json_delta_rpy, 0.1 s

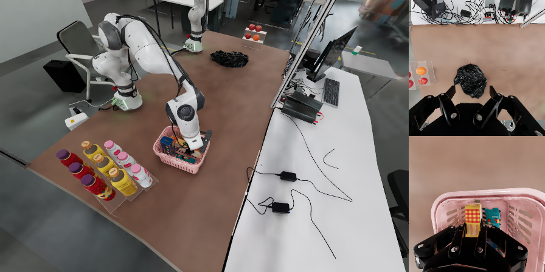R 633 -712 102, 1 18 -98, 7 -98 -18, 33. L 585 508 499, -1 -2 -100, -2 -100 2, 91. Camera 858 -1138 879, -22 56 -80, 90 44 6

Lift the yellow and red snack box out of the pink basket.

{"right": {"position": {"x": 0.0, "y": 1.0, "z": 13.7}, "rotation": {"roll": -1.1, "pitch": 0.0, "yaw": 0.0}, "grip": 0.00}}
